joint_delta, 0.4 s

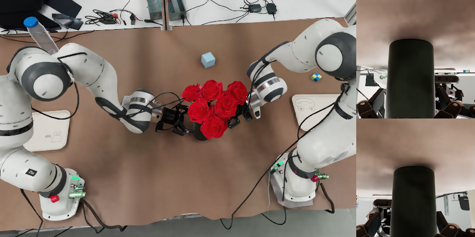R joints 14 17 8 -154 90 115 9, 241 -190 93, -28 89 -37, -95 -30 -2, 88. L joints -27 37 -33 -123 -122 140 -10, 230 -93 94, -18 -92 -35, 98 -19 0, 88. Camera -224 12 1085, 44 -2 -90, -7 -100 -1

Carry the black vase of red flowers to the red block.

R451455454478404449534501 L568420496408555448465501
